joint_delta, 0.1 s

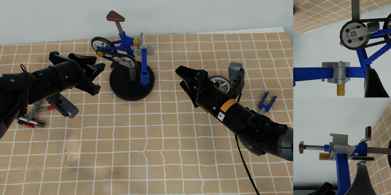R joints 21 91 -33 -14 -42 89, 382 -114 180, 83 51 -22, -10 -26 -96, 49. L joints -9 96 -65 -76 31 -85, 431 97 202, 59 -63 -50, 74 67 3, 24. Camera 12 26 776, 48 -6 -88, -13 -99 0

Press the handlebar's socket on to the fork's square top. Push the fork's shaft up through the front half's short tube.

R434433496500753383499 L508455623515334506499
